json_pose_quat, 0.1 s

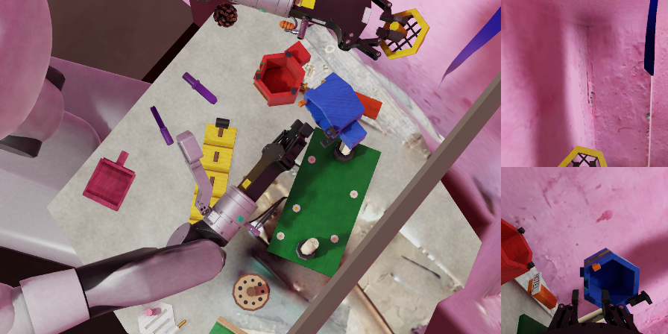R 454 85 127, 40 91 10, 38 -26 89, 29. L 533 187 398, 99 2 -10, 2 -100 -1, 13. Camera 459 -202 1343, -5 17 -98, 96 29 0
{"right": {"position": [0.454, 0.085, 0.127], "rotation": [0.023, -0.287, -0.608, -0.740], "gripper": 0.029}, "left": {"position": [0.533, 0.187, 0.398], "rotation": [0.012, -0.742, -0.003, -0.671], "gripper": 0.013}}

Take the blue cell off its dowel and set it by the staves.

{"right": {"position": [0.456, 0.091, 0.126], "rotation": [0.023, -0.287, -0.609, -0.739], "gripper": 0.030}, "left": {"position": [0.533, 0.187, 0.397], "rotation": [0.012, -0.742, -0.002, -0.670], "gripper": 0.000}}
